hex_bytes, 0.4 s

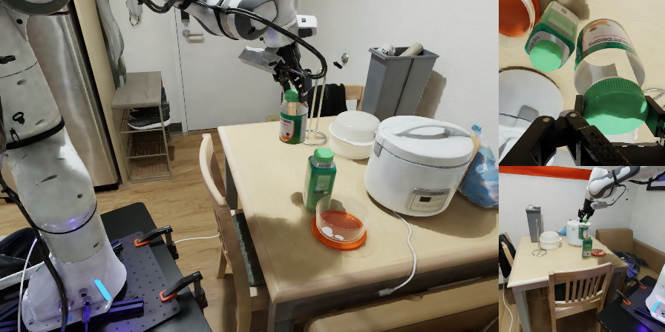R 135 335 842, 30 94 18, -58 3 82, 60. Camera 680, 1 56 83, 100 -1 0

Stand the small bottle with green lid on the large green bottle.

78D7247B87FC7F5803C5B
